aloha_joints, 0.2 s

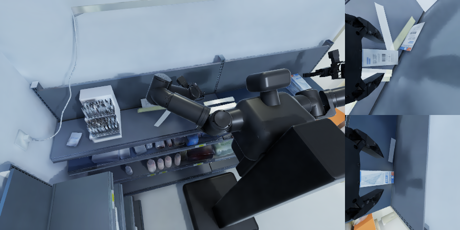R joints 145 -60 -114 -93 -95 7 28, 381 -674 196, 71 3 -70, 7 -100 3, 103. L joints 64 128 38 -132 146 -32 66, 450 259 60, 44 24 -86, 49 -87 0, 102. Camera -367 512 1027, 59 -14 -80, -23 -97 0
[1.112, 2.237, 0.656, -2.308, 2.542, -0.557, 1.151, 0.99, 2.529, -1.045, -1.989, -1.625, -1.660, 0.122, 0.488, 1.00]

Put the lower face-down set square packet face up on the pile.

[1.247, 2.324, 0.628, -2.259, 2.478, -0.677, 1.129, 1.00, 2.529, -1.045, -1.989, -1.625, -1.660, 0.122, 0.487, 1.00]
